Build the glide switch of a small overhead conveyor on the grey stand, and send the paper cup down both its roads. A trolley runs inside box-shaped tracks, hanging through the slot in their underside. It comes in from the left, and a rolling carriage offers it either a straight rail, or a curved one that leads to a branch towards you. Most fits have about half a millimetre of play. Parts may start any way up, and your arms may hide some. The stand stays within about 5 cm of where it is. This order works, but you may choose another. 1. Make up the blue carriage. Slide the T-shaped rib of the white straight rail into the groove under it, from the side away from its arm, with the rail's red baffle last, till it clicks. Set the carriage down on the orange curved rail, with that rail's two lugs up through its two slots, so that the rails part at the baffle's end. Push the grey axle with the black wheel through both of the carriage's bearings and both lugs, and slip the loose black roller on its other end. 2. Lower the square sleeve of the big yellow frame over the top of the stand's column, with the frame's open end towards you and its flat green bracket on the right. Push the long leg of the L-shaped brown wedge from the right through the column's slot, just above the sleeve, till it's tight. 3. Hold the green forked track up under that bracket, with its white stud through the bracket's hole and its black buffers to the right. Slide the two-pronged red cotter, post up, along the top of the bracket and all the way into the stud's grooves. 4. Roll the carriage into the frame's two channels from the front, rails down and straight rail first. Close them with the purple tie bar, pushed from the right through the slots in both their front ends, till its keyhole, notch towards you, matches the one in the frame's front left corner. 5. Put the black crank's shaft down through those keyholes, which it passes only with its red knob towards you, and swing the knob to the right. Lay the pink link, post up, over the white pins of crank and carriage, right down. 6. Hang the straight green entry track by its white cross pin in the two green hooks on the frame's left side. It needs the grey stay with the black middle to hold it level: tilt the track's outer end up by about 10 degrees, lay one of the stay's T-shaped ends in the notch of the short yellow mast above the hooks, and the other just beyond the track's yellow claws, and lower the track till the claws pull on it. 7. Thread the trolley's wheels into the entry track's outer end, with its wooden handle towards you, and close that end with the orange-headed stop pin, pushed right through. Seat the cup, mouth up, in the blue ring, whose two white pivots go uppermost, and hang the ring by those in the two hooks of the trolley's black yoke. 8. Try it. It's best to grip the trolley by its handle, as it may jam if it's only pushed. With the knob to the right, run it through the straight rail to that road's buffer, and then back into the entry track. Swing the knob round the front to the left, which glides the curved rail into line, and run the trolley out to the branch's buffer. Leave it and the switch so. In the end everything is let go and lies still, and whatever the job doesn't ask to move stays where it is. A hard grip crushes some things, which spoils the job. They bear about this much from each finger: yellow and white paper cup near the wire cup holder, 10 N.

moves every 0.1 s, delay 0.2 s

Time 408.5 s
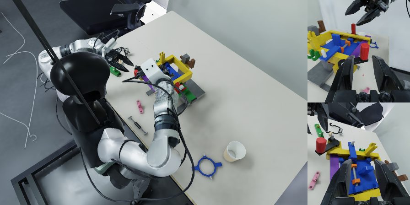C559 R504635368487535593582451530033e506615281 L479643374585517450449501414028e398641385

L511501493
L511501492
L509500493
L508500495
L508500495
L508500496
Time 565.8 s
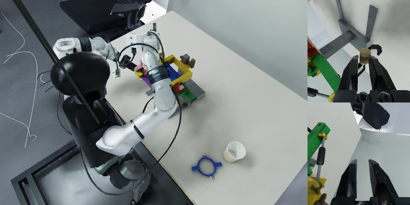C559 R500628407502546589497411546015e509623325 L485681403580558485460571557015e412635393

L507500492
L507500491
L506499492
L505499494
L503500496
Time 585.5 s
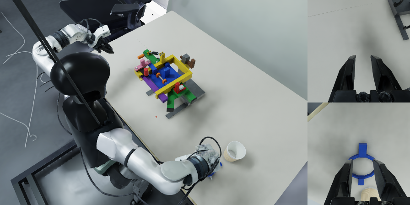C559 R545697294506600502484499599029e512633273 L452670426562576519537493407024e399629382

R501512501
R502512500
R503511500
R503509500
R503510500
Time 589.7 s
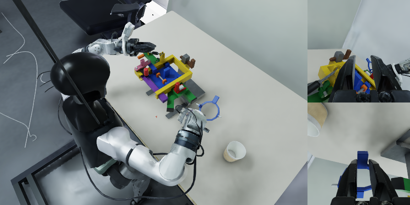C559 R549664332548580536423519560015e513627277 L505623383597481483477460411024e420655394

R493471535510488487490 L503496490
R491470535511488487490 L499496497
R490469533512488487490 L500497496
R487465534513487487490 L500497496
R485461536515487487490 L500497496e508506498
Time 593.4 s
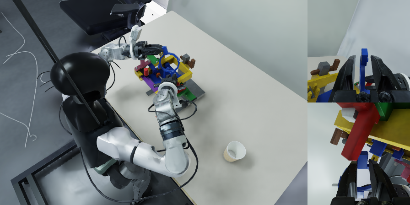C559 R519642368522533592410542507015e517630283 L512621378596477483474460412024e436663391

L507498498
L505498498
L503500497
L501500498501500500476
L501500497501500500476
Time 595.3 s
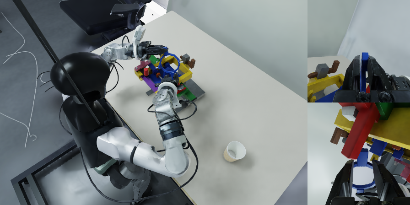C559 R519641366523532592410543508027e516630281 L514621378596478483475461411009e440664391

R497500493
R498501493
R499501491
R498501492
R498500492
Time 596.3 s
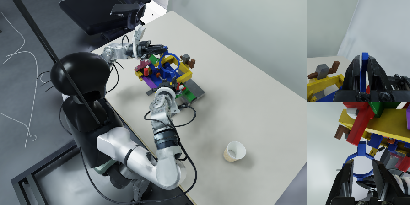C559 R517638360523532592410543507027e511627274 L514620378596478483475461411009e440663391

R502504499
R502503499
R502503499
R502502499
R502501499
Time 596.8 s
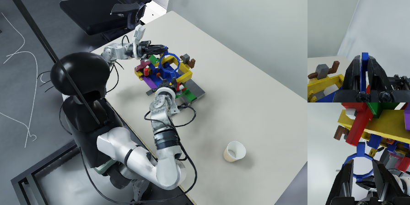C559 R517639360522533592410543507027e511627274 L514620378596478483475461411009e440663391

hold
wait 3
R496500499501499506500 L504497510501494501492
R492499499502498512500 L508494520502489502492
R487496503505496523500 L512490535503483502492
R484493507507494531500 L513489543503480502492
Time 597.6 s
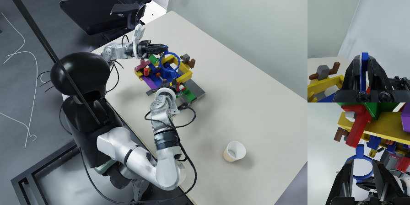C559 R516640360520534592407537507027e511627274 L515618380597477487479462410010e440662391

R484488508510494536540 L511489545503481500492
R485484507511494537540 L509490543504483499492
R489478505513495537540 L505498542504485500492
R492474504513496537522 L501504542504485500492
R497471501514497537510 L496511540504485501492
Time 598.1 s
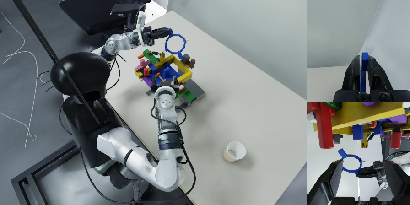C559 R511636362498527596401488502072e511627273 L519613398597477511502467406010e442657393

R501468499515497537500 L493515538504485502492
R507467496516497536500 L490520537504485504492
R510465495518498536500 L488521537504485504492
R515466491518498535500 L483524539505483505492
R518468489518498536500 L480525541506482506492
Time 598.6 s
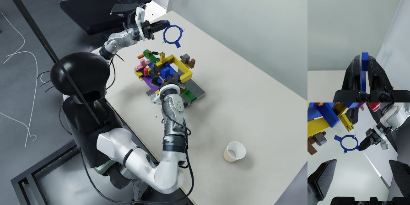C559 R512624362487503599422438491081e510628272 L516619415593479530524471407010e438658393

R522472487518498535500 L476526540507482507492e484511498
R522477486517497536500 L473525540508482507492e484511497
R524485486516497536500 L469524538509481509492
R525491486516496537500 L467523537510481510492
R527498486516497537500 L465523534511482511492
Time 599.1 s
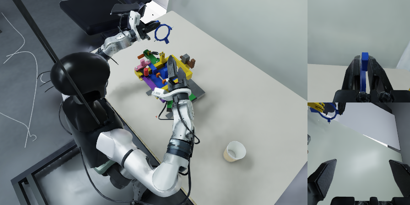C559 R522614357492472596464411471081e509628271 L506632432584485552550484415010e430662393

R528502486516497537500 L464524532512483512492
R531507485516499536500 L462526527512485514492
R533511483516501536500 L460525523512486515492
R536516481516503536500 L459527516512489517492
R538520480516505536500 L459527510513491518492
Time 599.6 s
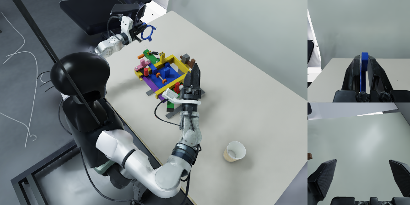C559 R535617350513453587513413451081e510632270 L489646446572493569570508429010e419663391

R539525478515507536500 L462526501513495520492
R540530475515509535500 L466521493514498520492
R539535473514511534500 L471517488514502521492
R537539471513513534500 L475517485513504521492
R533543470512514532500 L479515481512507522492
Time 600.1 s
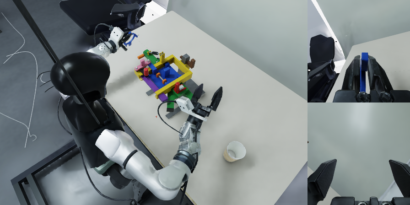C559 R552631341550453573545442432081e510637270 L471663448566505575568540438010e404661385

R530546469511514531500 L482518477510509522492
R525548469509515529500 L487518470507513520492e478488485
R522549467508516528500 L492517465503516517492e481489484
R516551467507516527500 L497513459498519512492
R512552466507516526500 L502509455494522508492
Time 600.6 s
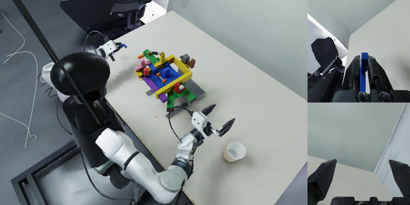C559 R565652327582476552546473415081e510641268 L460675438571522567542563435010e394655379

R507533478505510517500 L505500468496516503492
R502514491503504508500 L504497484498508501492
L502496494
R498501501 L500499497
R498500501 L500500497
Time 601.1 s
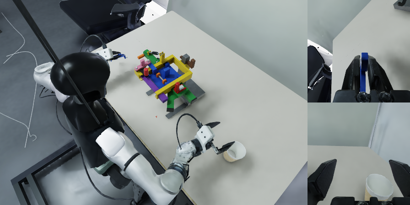C559 R569665318592493538537487408081e509644267 L461677428581530551524562425010e390652376

R498500501 L500501497
L500500498
hold
R502520488501506509500 L501501483496507501492
R505539476502512517500 L502502466491515501492
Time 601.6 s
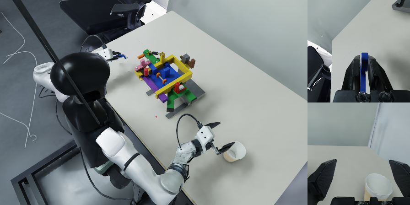C559 R569665317592493538537488408081e508645267 L461677427581530550524562425010e389652375

R503553468502516523500 L503498454488521500492
R500556465502516524500 L504493453488522499492
R505541476501512517500 L505488452488522497492
R512526488500507509500 L505486451487522496492
R511511497499503503500 L506485455484516493492
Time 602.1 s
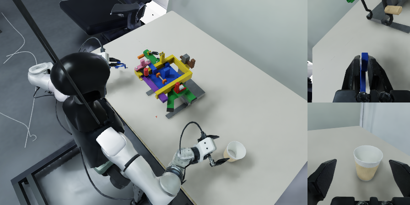C559 R569684306596520519520499402081e508647267 L461677410590538522500548412010e386649371

R506505498 L506485461480511491492
L506488472478502490492
L505493482476496491492
L504498488476492492492
L503502491475491493492
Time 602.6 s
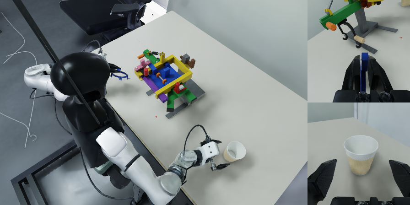C559 R572687305596522517517499402081e508650267 L464670395596528500493525403009e384649368

L502505491474491494492
L502506491474491495492
L502508489473492496492
L502508488473492496492e498510491
L503509486473493496492e498510490
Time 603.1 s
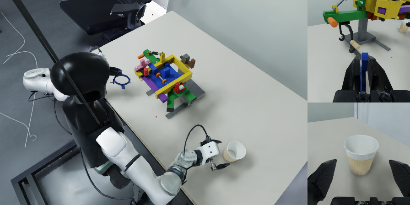C559 R572687305596522517517499402081e508650267 L466670391598520505507490401010e383650366

L504509484473494497492
L505508481473496497492
L504507479472497496492
L505506477472498496492
L506505475472499497492
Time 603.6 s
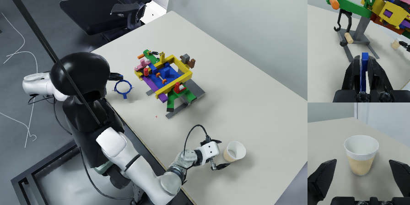C559 R572687305596522517517499402081e508650267 L467672386598517508515454412010e383653363

L506504472472501497492
L506502470471501497492
L506500468471502497492
L506498466471504496492
L505499464472505496492
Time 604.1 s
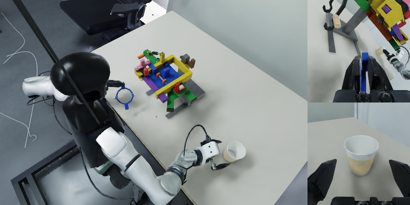C559 R572687305596522517517499402081e508650267 L470673376599515503513424436010e383655361

L504501464472505496492e500512488
L502513463472505496492e501519482
L501525462472505497492
L503535460472505498492
L505541459472505500492
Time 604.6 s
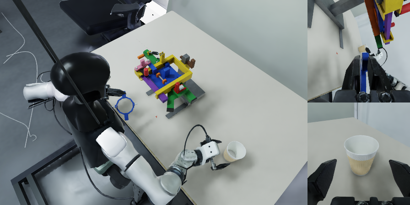C559 R572687305596522517518499402081e508650267 L472674363600505493503405468010e383660357

L507531462476505499492
L506522466480506500492
L503512476487505500492
L501506484493503500492e502505492
L500503489496502500492e501502493
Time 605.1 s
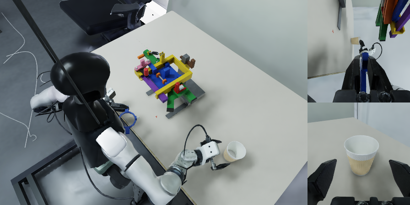C559 R572687305596522517518499402081e508650267 L475685353599501487500400496010e387668351

L500502491497501500492
L499503492497502501492
L499503493497501501492
L499502493497501500492
L500501495
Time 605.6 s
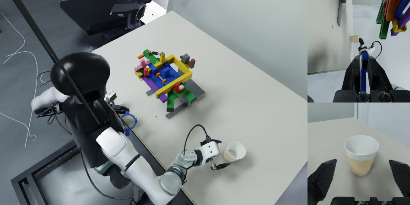C559 R572687305596522517518499402081e508650267 L475685352599501486500400497010e387669350

L500500497
hold
hold
hold
R508502502
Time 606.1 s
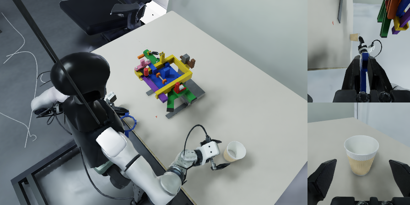C559 R572687305596522517518499402081e508650268 L475685350599500486500400499010e387669349

R517503504501500501500
R521505503
R520506500
R517505499
R514504499
R512502498
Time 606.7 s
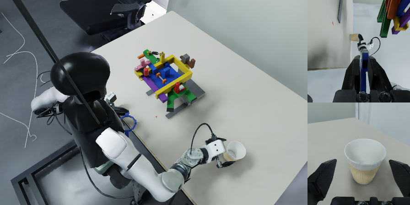C559 R579688308596522518519500402081e510653271 L475685350599500486500400499010e387669349

R510503499
R509502500
R507502500
R507501499
R507501500
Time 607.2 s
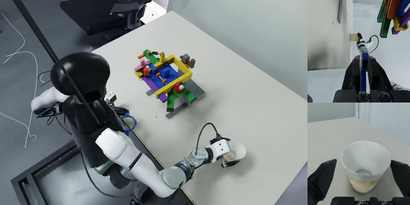C559 R583689308596523518519499402081e511655274 L475685350599500486500400499010e387669349

R505501499
R503500499
R502500499501500500495
R501500500501500500495
R501499499501501500495
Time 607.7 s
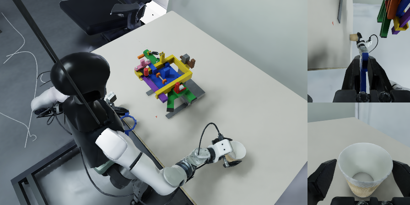C559 R585690308596523518519499402080e511656275 L475685350599500486500400499010e387669349

R500499499501501500495
R500499500501500500495
hold
hold
hold
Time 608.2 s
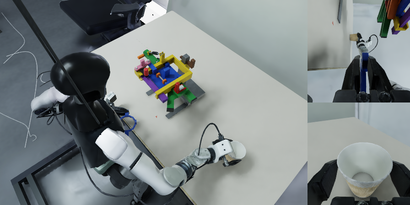C559 R585690308596523518519500402073e511656275 L475685350599500486500400499010e387669349

hold
R500499499499500500495
R500500499499500500495
R500500499500500500495
hold
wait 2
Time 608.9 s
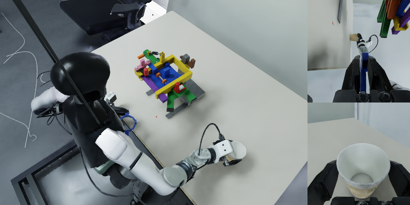C559 R585690308596522518518499402067e511656275 L475685350599500486500400499010e387669349

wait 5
R500499501
R500498501
R500494500
R500491500
R499485502500499500500
R497482503500497500500
R488487513503489501500
R481493521505482502500
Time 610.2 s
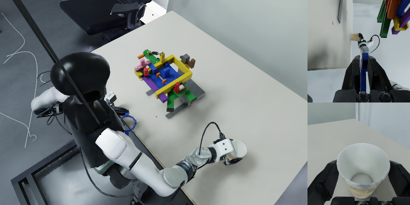C559 R585685309595522520520500402067e511653273 L475685350599500486500400499010e387669349

R475493526507478501500
R474486526508477499500
R471481525508476499500
R469478524508476499500
R467474521508476498500
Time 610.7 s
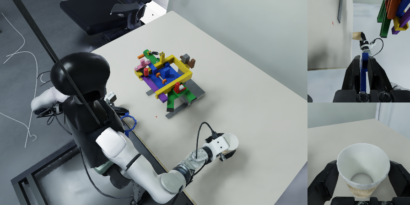C559 R574683317584522549548508413067e509648268 L475685350599500486500400499010e387669349

R465473520507476497500e491484489
R462471518506476496500e491481491
R461467519506475494500
R459465517505474493500
R457470513504475495500
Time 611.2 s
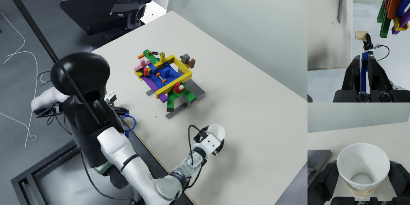C559 R559673324562515577576513436067e505639264 L475685350599500486500400499010e387669349

R454475509502476496500
R452477507501476496500
R452481503499477496500
R452486500498478496500
R452490496496479497500
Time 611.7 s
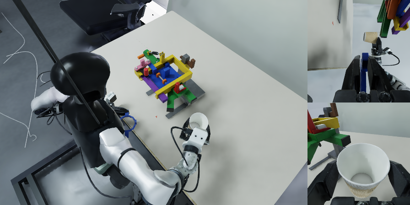C559 R539661328529511595595506471067e504625268 L475685350599500486500400499010e387669349

R452495493494479498500
R452499490491480499500e485483499
R453500489491480499500e472491478
R455502497492480502500
R460512501491483509500
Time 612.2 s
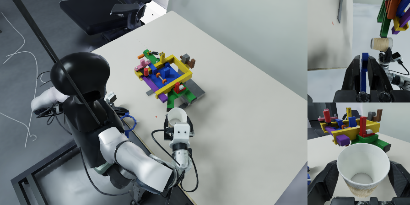C559 R518652329494512599600494507067e501615272 L475685350599500486500400499010e387669349

R462511509494482510500
R461502516499479507500
R459499517501476504500
R459499515500476502500
R460502512500476500500
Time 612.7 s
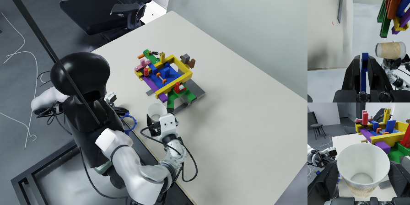C559 R500653334462515591592502538067e498618267 L475685350599500486500400499010e387669349

R461506511499476499500
R463510508498476498500
R464511505497477497500
R470511502497481497500
R475511499496484497500
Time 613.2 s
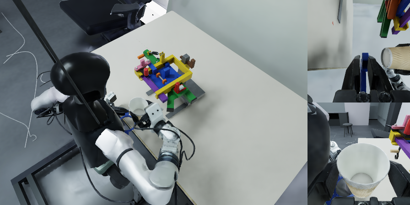C559 R483654339431514571572500570067e505627267 L475685350599500486500400499010e387669349

R482509498497489497500
R487507498497491498500
R490505498498493499500
R491504498498494499500
R492504498498496499500
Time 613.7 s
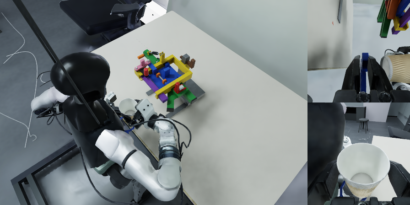C559 R476657339420519557558499582067e510634270 L475685350599500486500400499010e387669349

R492503497498495499500
R492503497499495500500
R492503498499495500500
R492505498498495499500
R492505497498495499500
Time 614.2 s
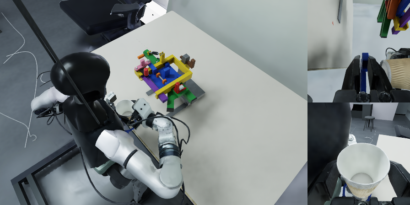C559 R473658339417522551552498585067e511636271 L475685350599500486500400499010e387669349

R494507497498496500500
R495509498499497500500
R497511498
R499512499
R500510499
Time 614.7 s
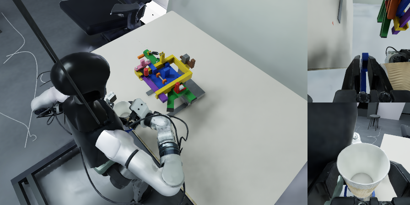C559 R471661338415524546547498588067e512638273 L475685350599500486500400499010e387669349

R499508500
R499505500
R498502500
hold
hold
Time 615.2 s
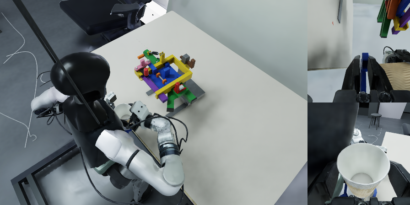C559 R471664338415524546547498588067e513640273 L475685350599500486500400499010e387669349

hold
R498500499
hold
hold
hold
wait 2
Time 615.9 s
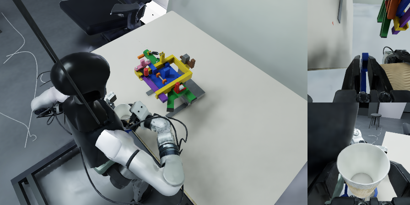C559 R471664338414524546547499588067e513641273 L475685350599500486500400499010e387669349

hold
R501507499499499501500
R501514499
R502522499
R502523499
R502522500
R502515500
R501512500
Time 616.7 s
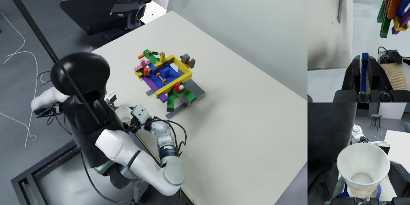C559 R471671338414522545547501588067e513645274 L475685350599500486500400499010e387669349

R501511500
R500511500
R501511499
R501510499
R501510500
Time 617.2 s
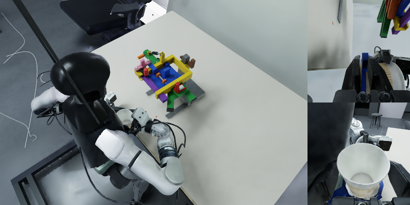C559 R471676337414523545546501589067e513649274 L475685350599500486500400499010e387669349

R500510500
R500507500
R500504499
hold
hold
